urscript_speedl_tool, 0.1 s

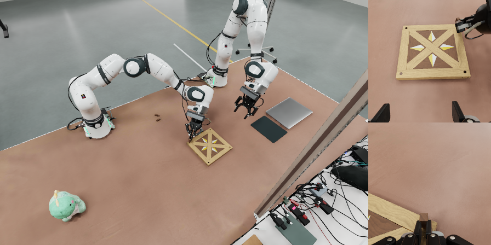R 51 1059 806, -32 68 -66, -90 1 44, 10. L 361 928 895, -49 79 -38, -61 0 79, 80. Camera 1104, 0 75 67, 100 -1 0

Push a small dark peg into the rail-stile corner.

speedl(in_tool([-0.010, -0.005, 0.004, 0.00, 0.00, 0.00]), a=5) # right
rq_move(255) # right
speedl(in_tool([0.000, 0.000, 0.000, 0.00, 0.00, 0.00]), a=5) # left
rq_move(28) # left
